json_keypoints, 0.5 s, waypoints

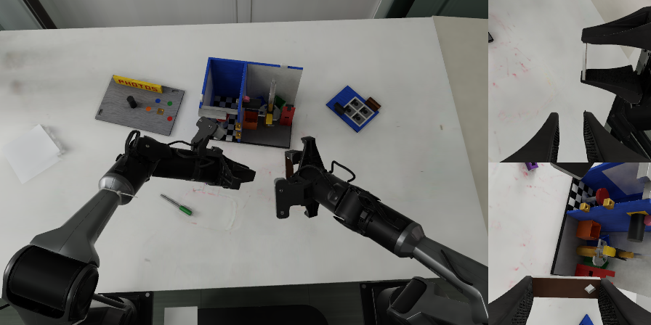R 279 -77 177, 60 34 -72, 75 7 66, 52. L 264 21 191, 5 -83 -55, -60 -47 65, 19. Camera 4 38 957, 35 -2 -94, -3 -100 1
{"right": {"points": [207.3, -118.0, 263.6, 252.1, -79.3, 153.2, 306.3, -74.2, 200.5]}, "left": {"points": [258.6, 120.8, 257.3, 252.5, 12.0, 203.5, 275.8, 30.2, 178.1]}}

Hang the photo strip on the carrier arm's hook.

{"right": {"points": [205.4, -109.3, 257.8, 264.7, -68.6, 160.5, 287.4, -63.3, 181.7]}, "left": {"points": [271.3, 107.9, 245.5, 259.0, -4.9, 202.1, 281.3, 9.4, 175.1]}}
